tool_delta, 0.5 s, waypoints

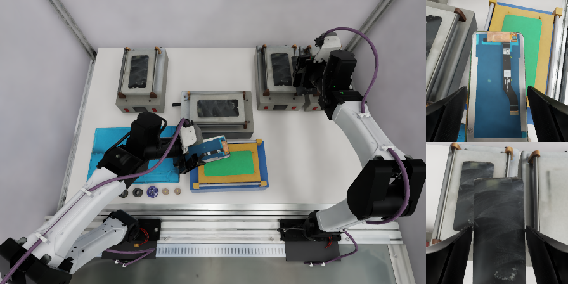R 317 656 491, -6 47 88, 100 -3 8, 68. L -42 655 208, 86 46 22, 25 -2 -97, 75. Camera 844, 0 94 34, 100 0 0

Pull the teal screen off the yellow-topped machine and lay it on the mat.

R459320425496499503494 L420450390552498472484
